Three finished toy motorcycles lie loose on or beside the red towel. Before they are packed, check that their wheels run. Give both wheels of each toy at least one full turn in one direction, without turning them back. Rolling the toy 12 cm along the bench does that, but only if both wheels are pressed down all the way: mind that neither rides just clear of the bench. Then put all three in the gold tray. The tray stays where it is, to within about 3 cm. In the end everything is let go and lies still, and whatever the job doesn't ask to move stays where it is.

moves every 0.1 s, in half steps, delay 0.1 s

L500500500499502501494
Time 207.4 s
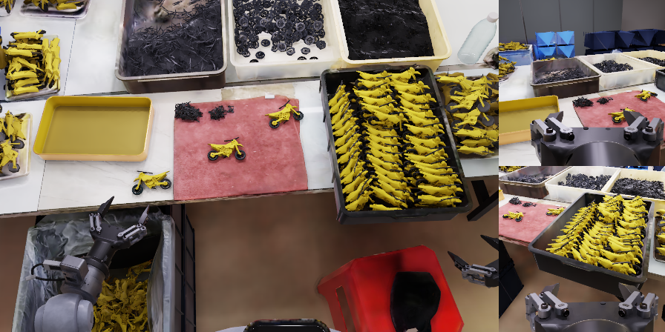C562 R613737322468559574592499539090e613704181 L423733349525526593597501474090e411741193

L501498501499506504494
L504498504494514511490e428448507
L504498507490520516493e400424516
L504506513489526520490
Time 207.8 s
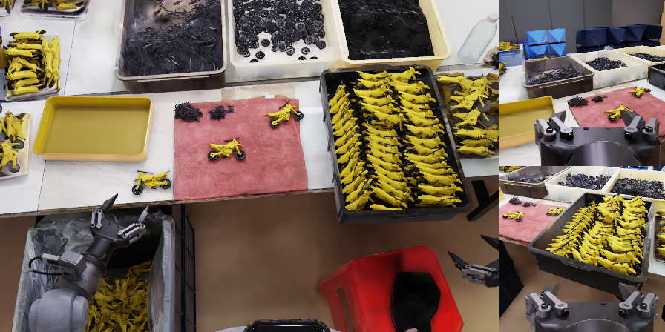C562 R613737322468559574592499539090e613704181 L425732350530530591594505467081e403735195

L510508516487530521494
L511512523487528521491e400410561
L516512530487528521493e404400571
L520524534486528523490
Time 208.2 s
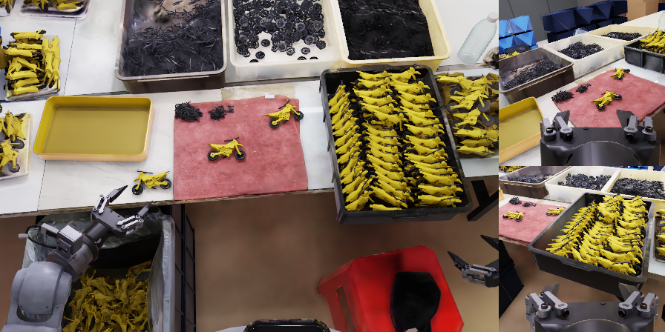C562 R613737322468559574592499539090e613704181 L428733353543543580584515447070e383719206

L524524538487530521493
L528530542487530521490
L528534548487528521493e448380618
L531538548486528520500e464368625
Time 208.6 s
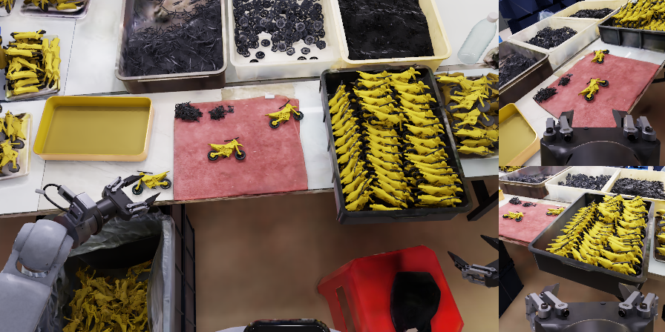C562 R613737322468559574592499539090e613704181 L434738361551556565567521429058e369700226

L530544549487526521500
L516534535492516514500
L516532535492514514500
L524538544490518516500
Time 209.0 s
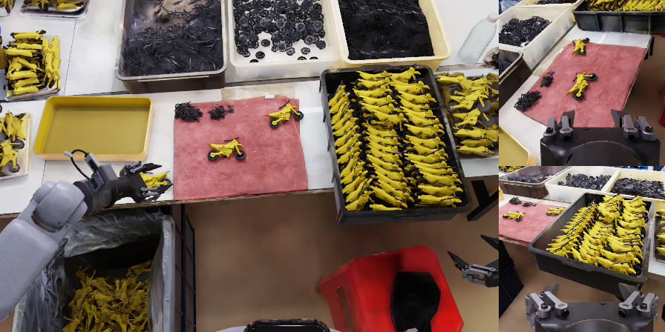C562 R613737322468559574592499539090e613704181 L441744370554567551551522417056e366677249

L524534544493518516500
L520540542492516514500
L527542544489520514500
L531538548490520516500
